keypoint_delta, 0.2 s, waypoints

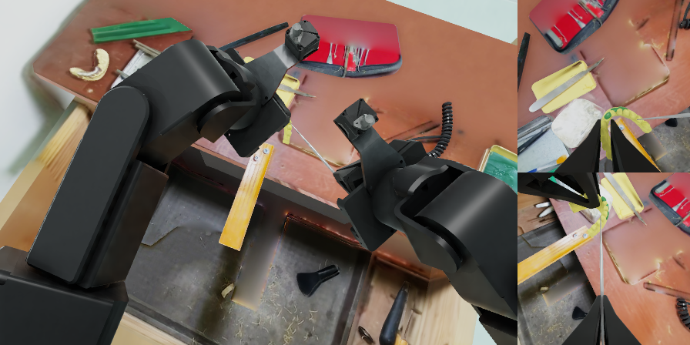R 102 442 122, -37 82 44, 77 1 63, 2. L 13 451 211, 38 88 28, 58 1 -82, 9. Camera 525, 1 96 28, 100 -1 0

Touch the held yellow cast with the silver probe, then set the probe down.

R499493500501498506494497500 L500500500495500508505500492
